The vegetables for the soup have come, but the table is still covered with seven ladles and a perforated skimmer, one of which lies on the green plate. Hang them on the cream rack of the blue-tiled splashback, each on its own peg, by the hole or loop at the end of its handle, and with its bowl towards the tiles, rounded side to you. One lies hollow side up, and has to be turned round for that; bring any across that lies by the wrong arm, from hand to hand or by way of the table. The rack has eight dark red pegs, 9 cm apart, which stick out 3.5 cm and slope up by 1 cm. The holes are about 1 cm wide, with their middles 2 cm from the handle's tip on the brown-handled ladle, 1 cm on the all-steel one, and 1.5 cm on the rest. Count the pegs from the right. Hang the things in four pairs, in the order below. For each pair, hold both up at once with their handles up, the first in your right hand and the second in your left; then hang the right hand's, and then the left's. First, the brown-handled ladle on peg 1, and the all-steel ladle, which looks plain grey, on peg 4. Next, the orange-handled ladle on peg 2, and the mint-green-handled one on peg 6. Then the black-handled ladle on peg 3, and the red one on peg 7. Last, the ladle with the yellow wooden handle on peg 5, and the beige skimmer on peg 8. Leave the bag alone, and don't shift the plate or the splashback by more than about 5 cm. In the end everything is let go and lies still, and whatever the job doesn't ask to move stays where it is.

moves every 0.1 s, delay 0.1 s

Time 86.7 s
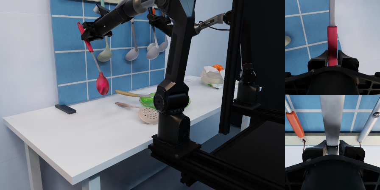C516 R508482584438453562429500429023 L442509498422545545442477422023

L518424533527510512490
L518423532527511512490
L519424531526512511490
L513434529522510509490
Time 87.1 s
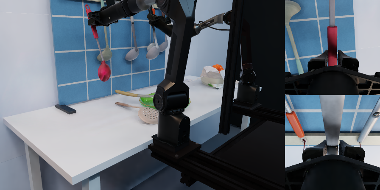C516 R508482584438453562429500429023 L447493509425524561436491424023

L508447527518508507490
L500465519511505505490
L496476512507502503490
L494480507505501503490
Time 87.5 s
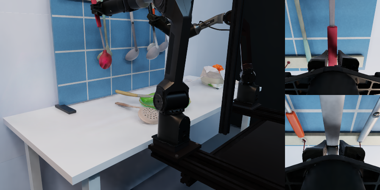C516 R508482584438453562429500429023 L449482518429511570430499429023

L493481504504500503490
L494481502504500503490
L493481501504499503490
L493481501504499503490
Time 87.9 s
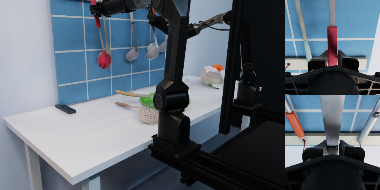C516 R508482584438453562429500429023 L448483521430511571429499430023

L495480499504500503490
L497480498504500503490
L498479497504499503490
L498479497504499503490
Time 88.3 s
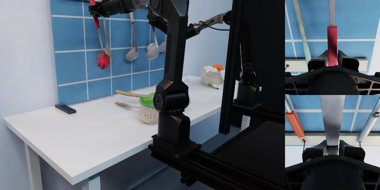C516 R508482584438453562429500429023 L447483522430511571429499430023

L498479496505499503490
L498480496504499503490
L499483496504499502490
L499488497
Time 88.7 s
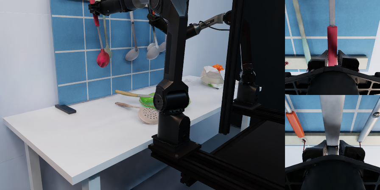C516 R508482584438453562429500429023 L446481522430508571429500430023

L499493497
L500496498
L500498498
L501498499
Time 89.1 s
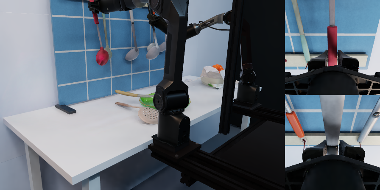C516 R508482584438453562429500429023 L446479521430507571429500429023

L501498499
hold
hold
hold
hold
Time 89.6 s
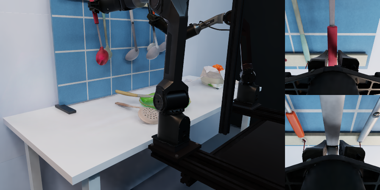C516 R508482584438453562429500429023 L446479521429506571429500429023

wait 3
R499500501
R498500502
R496500504
R495501505
